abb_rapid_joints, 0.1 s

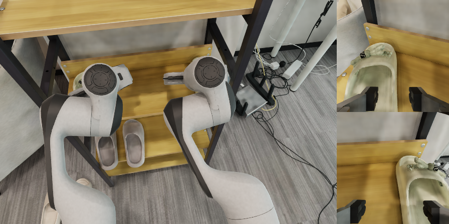R joints -12 -21 19 -92 -3 110 59, 499 -169 763, 64 -8 -77, -12 -99 1, 77. L joints 26 -18 -33 -86 7 107 16, 514 146 761, 61 18 -77, 33 -94 4, 40. Camera -1 7 1328, 55 -10 -83, -17 -98 0
T_ROB_R: MoveAbsJ [-12.4,-21.3,18.8,-91.7,-3.0,110.1,58.9], vmax, fine, tool0;
T_ROB_R: g_MoveTo 76.8;
T_ROB_L: MoveAbsJ [25.6,-18.3,-32.9,-86.2,6.7,106.9,15.5], vmax, fine, tool0;
T_ROB_L: g_MoveTo 40.0;

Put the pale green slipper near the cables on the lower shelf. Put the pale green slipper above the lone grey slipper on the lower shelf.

T_ROB_R: MoveAbsJ [-12.6,-19.9,18.7,-94.0,-3.4,114.1,58.9], vmax, fine, tool0;
T_ROB_R: g_MoveTo 77.9;
T_ROB_L: MoveAbsJ [25.8,-17.1,-33.1,-88.9,7.9,111.0,14.9], vmax, fine, tool0;
T_ROB_L: g_MoveTo 39.8;
